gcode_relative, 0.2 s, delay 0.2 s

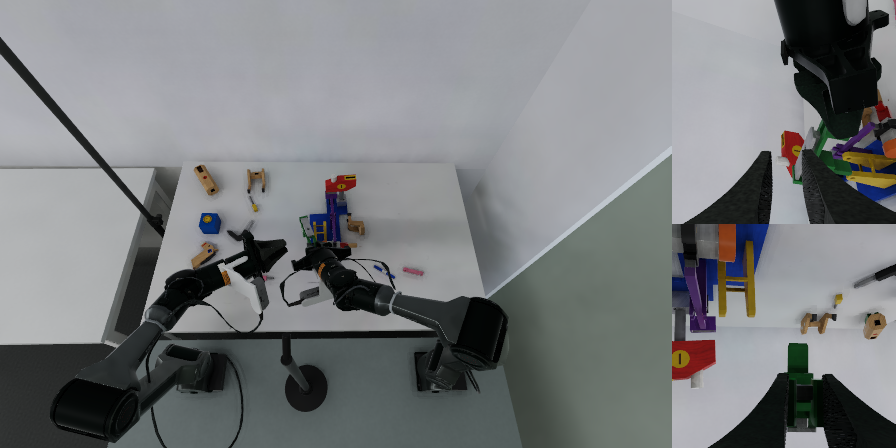R 270 11 186, 73 34 -60, -34 93 12, 22. L 237 85 248, 55 -82 -17, -37 -6 -93, 21. Camera -120 -36 980, 50 -1 -87, 0 -100 1

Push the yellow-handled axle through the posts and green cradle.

T1 G91 G1 X16.4 Y-1.2 Z-7.8 A-0.6 B-0.4 C-4.3 S0.0
T2 G91 G1 X8.0 Y9.0 Z2.2 A-2.7 B4.0 C4.9 S19.5
